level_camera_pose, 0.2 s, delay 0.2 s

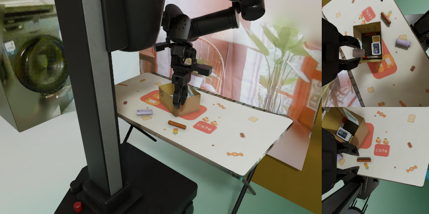R 88 545 969, -1 100 0, -52 0 -86, 41. L 97 521 1243, 5 100 3, -37 -1 93, 36. Camera 672, 0 50 87, 100 0 0
R522636492499600500448500414041 L524630561505600503463499593036

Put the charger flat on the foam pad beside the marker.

L528632560505600502458500591024
